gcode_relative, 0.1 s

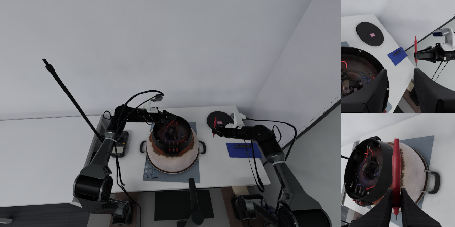R 282 -173 278, 54 52 -66, 13 -82 -55, 9. L 314 43 358, 25 -87 -43, -59 -48 64, 35. Camera -122 44 891, 65 0 -76, -3 -100 -2

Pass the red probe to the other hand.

T1 G91 G1 X0.8 Y13.4 Z3.6 A-0.1 B-1.6 C3.7 S0.0
T2 G91 G1 X0.0 Y0.0 Z0.0 A0.0 B0.0 C0.0 S33.9
